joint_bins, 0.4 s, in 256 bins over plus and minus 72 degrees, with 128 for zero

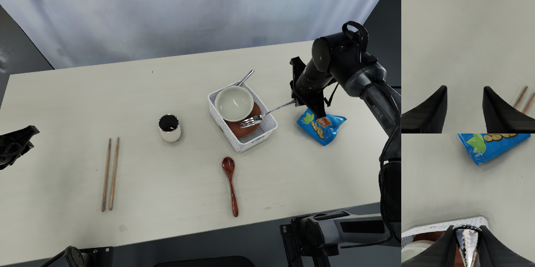R joints 3 90 -72 -8 68 86, 323 -317 205, 21 -13 -97, -97 -13 -19, 18. L joints 29 75 -49 -13 44 3, 288 410 184, 48 10 -87, 49 -86 17, 30. Camera -8 -2 718, 46 -6 -89, -14 -99 0

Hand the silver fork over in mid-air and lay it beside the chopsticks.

140 124 134 126 128 85 0 128 128 128 128 128 128 77
